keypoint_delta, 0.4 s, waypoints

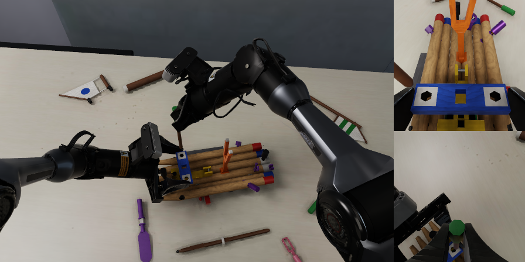R -37 518 390, -62 76 18, 49 19 85, 12. L -40 640 323, 85 50 18, 21 0 -98, 83. Camera 734, 0 83 55, 100 0 0

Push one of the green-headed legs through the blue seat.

R501505497506503509494498488 L500500500492500540509499461
